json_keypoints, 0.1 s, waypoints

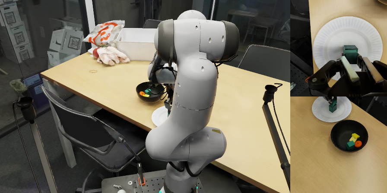R 438 -68 70, 0 1 -100, 75 -67 0, 34. Camera -515 197 842, 81 -11 -57, -13 -99 -1
{"arm": {"points": [437.9, -69.1, 189.8, 417.7, -50.7, 69.9, 457.6, -86.3, 69.6]}}

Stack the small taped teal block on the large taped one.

{"arm": {"points": [442.6, -70.3, 191.1, 434.3, -63.4, 71.1, 449.7, -76.8, 71.0]}}
